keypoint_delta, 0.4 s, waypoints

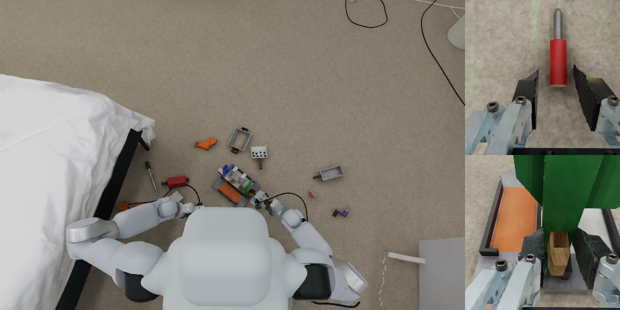R 76 1428 313, -67 50 55, 63 1 77, 26. L -142 1479 207, 51 86 3, 7 0 -100, 32. Camera 1495, 0 94 34, 100 0 0

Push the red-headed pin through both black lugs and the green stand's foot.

R500500500508500511492500491 L498501499500501503501501494
